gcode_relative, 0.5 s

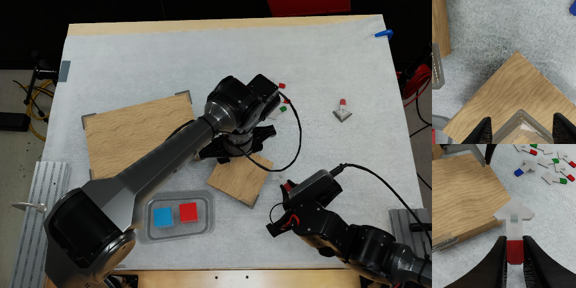R 198 -86 107, 74 28 -61, 51 -83 24, 12. L 279 17 98, 2 -2 -100, 31 -95 3, 44. Camera 18 48 837, 36 2 -93, -1 -100 -2

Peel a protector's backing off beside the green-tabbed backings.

T1 G91 G1 X0.0 Y0.0 Z0.0 A0.0 B0.0 C0.0 S0.0
T2 G91 G1 X0.0 Y-0.1 Z0.3 A0.1 B0.0 C-0.1 S0.5
